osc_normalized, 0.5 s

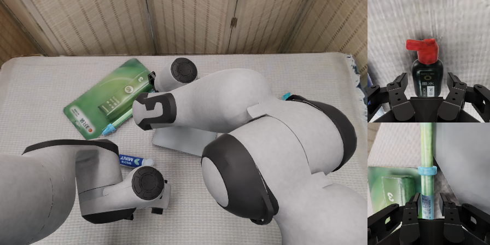R 644 93 34, 33 33 -89, -64 -61 -47, 31. L 266 160 24, 4 33 -94, -99 11 0, 64. Camera 152 -39 863, 41 4 -91, 2 -100 -3

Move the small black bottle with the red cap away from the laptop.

[0.000, -0.005, -0.001, 0.000, 0.000, 0.000, 0.27, 0.004, -0.009, -0.003, -0.017, -0.003, 0.007, -0.51]
